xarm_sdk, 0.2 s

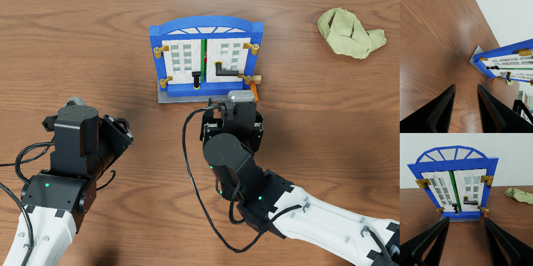R 354 -15 183, 95 6 -30, 4 -100 -7, 58. L 308 194 163, 67 -17 -73, 46 -67 58, 36. Camera 34 36 901, 34 0 -94, 0 -100 0
right.set_servo_cartesian([353.9, -15.2, 182.5, -166.2, -71.9, -10.8])
right.set_gripper_position(543)
left.set_servo_cartesian([307.8, 193.8, 163.0, 141.4, -21.8, 51.2])
left.set_gripper_position(336)

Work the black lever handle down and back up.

right.set_servo_cartesian([347.0, -22.0, 166.8, -171.8, -70.5, -6.6])
right.set_gripper_position(544)
left.set_servo_cartesian([307.6, 193.7, 163.1, 141.4, -21.8, 51.1])
left.set_gripper_position(339)
